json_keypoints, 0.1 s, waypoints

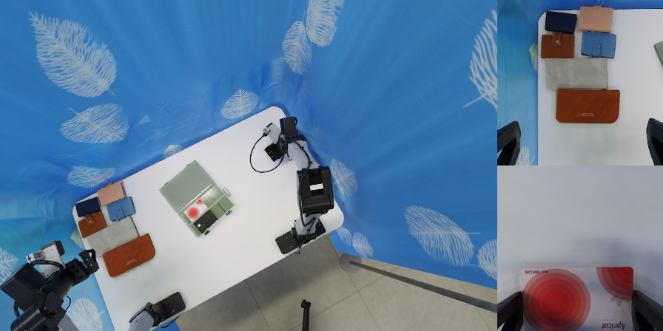R 374 -401 16, 32 11 -94, 26 -97 -2, 84. L 268 356 321, 48 0 -88, 1 -100 0, 98. Camera 106 -144 1192, 20 -9 -97, -46 -89 -1
{"right": {"points": [335.4, -414.2, 129.2, 360.9, -351.1, 17.7, 387.7, -451.2, 15.3]}, "left": {"points": [211.0, 355.5, 426.8, 268.7, 296.6, 321.5, 267.5, 414.8, 321.1]}}

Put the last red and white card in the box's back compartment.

{"right": {"points": [339.3, -415.9, 145.4, 371.0, -355.7, 34.4, 396.9, -453.2, 34.8]}, "left": {"points": [211.0, 355.5, 427.0, 268.8, 296.6, 321.8, 267.6, 414.8, 321.4]}}
